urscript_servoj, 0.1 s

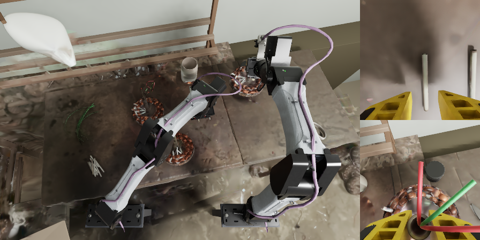R joints -1 103 97 -39 1 0, 498 -263 248, 71 -2 -70, -2 -100 1, 16. L joints -41 149 135 -72 -8 -52, 403 -72 24, 15 5 -99, 19 -98 -3, 25. Camera 19 3 867, 39 0 -92, 0 -100 -1
servoj([-0.0203, 1.7899, 1.6889, -0.6720, 0.0089, -0.0053]) # right
rq_move(212) # right
servoj([-0.7151, 2.5986, 2.3588, -1.2570, -0.1353, -0.9005]) # left
rq_move(186) # left

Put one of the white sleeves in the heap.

servoj([-0.0203, 1.7855, 1.6821, -0.6346, 0.0095, -0.0061]) # right
rq_move(255) # right
servoj([-0.7055, 2.6003, 2.3099, -1.1874, -0.1315, -0.8750]) # left
rq_move(185) # left
